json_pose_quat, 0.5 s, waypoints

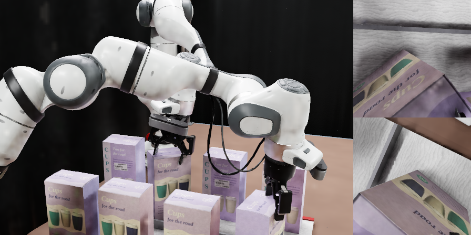R 577 -107 222, -9 20 -98, 43 -88 -22, 81. L 199 86 222, -22 -2 -98, -97 -7 22, 81. Camera 725 -1132 771, -36 89 -29, 93 38 0
{"right": {"position": [0.577, -0.107, 0.222], "rotation": [0.108, -0.968, -0.224, 0.019], "gripper": 0.081}, "left": {"position": [0.199, 0.086, 0.222], "rotation": [0.082, 0.727, -0.678, -0.072], "gripper": 0.081}}

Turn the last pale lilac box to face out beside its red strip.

{"right": {"position": [0.578, -0.128, 0.215], "rotation": [0.104, -0.989, -0.106, 0.010]}, "left": {"position": [0.217, 0.103, 0.216], "rotation": [0.089, 0.842, -0.529, -0.056], "gripper": 0.080}}
